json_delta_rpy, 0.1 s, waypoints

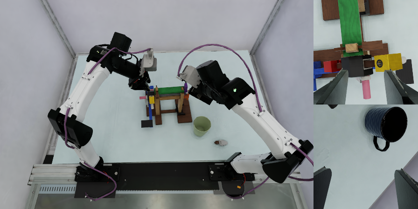R 284 -189 277, 69 9 -72, 65 -50 57, 62. L 297 57 293, 0 -79 -62, -100 4 -4, 35. Camera -185 7 961, 50 2 -87, 0 -100 -3

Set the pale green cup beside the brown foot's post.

{"right": {"position": {"x": 2.3, "y": -49.1, "z": -0.5}, "rotation": {"roll": 9.7, "pitch": 6.0, "yaw": -7.7}}, "left": {"position": {"x": -22.4, "y": -36.3, "z": -10.5}, "rotation": {"roll": 8.6, "pitch": 2.4, "yaw": 3.0}, "grip": 0.63}}
